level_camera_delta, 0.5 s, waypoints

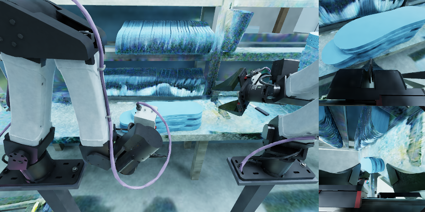R 224 300 507, -64 31 70, 47 88 4, 87. L -31 397 404, 27 21 94, 95 7 -29, 0. Camera 407, 1 56 83, 100 -1 0

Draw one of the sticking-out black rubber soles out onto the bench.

R500500500500500500500 L520493500499501493500
